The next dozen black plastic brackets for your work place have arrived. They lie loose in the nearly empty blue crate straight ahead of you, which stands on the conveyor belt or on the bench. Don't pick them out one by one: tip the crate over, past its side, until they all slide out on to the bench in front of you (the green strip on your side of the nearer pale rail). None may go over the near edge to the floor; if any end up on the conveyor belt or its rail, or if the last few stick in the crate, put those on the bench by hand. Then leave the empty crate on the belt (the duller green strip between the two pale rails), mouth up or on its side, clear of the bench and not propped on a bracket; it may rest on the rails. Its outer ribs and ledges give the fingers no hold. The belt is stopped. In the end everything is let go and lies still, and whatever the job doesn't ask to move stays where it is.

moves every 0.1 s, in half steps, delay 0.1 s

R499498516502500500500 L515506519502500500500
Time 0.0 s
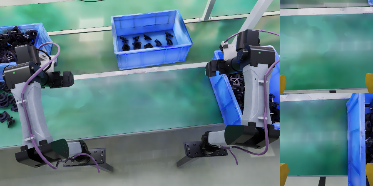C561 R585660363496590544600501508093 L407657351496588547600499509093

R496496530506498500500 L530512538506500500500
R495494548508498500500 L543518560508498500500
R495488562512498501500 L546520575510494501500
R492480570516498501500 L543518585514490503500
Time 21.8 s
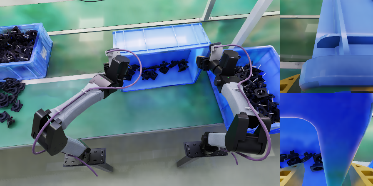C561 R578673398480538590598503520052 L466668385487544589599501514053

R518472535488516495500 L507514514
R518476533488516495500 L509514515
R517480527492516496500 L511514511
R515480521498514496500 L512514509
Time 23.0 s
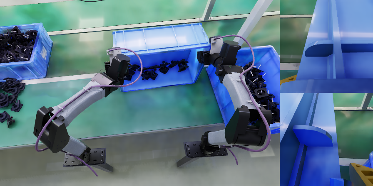C561 R580671403485547587599501516052 L467669387488545588599501513053

R504492502
R502492502
R500494502
R500494502
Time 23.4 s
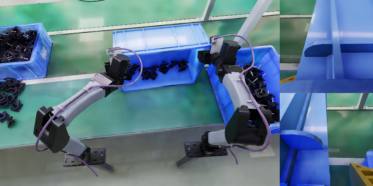C561 R580670403488547588599501513052 L467669387488545588599501513053

R498496500
R498496500
R500496500
R498496500
R498496500
R498496500
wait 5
R500496500502498500460 L500502500500500500460
R500496500502498500460 L500502500500500500460
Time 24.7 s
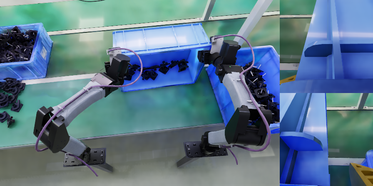C561 R580670403488547588599501513042 L467669387488545588599501513044

R500496500502500500468 L500502500500500500466
R504498500502500500485 L500502500500500500485
R504498500502500502485 L500502498500500500485
R504498500502500502485 L500502498500500500485
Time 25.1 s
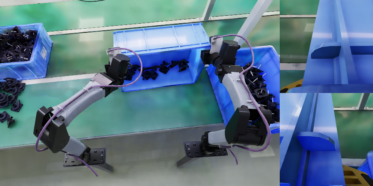C561 R580670403488547588599501514016 L467669387488545588599500513016

R499482480510500503490 L497488478508500502490
R496468458516500503490 L494472458516500503490
R484460435526500505490 L480464437524500505490
R470452422532500506490 L464456424528498506490
R462446426536500506490 L456448423532498506490
